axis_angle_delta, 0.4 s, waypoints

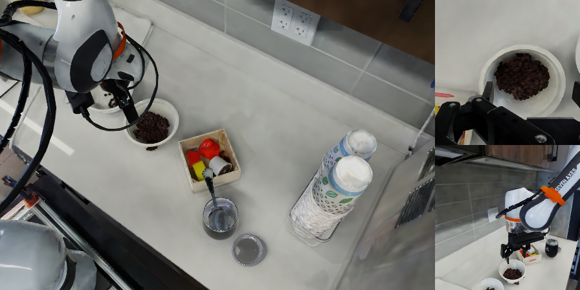R 378 148 150, 0 -1 -100, 37 93 -1, 84. Camera 170 -318 852, 35 29 -89, 64 -76 0

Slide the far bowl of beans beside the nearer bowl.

position: -0.1 0.0 0.1; rotation: 0.95 -0.28 -0.11 0.1
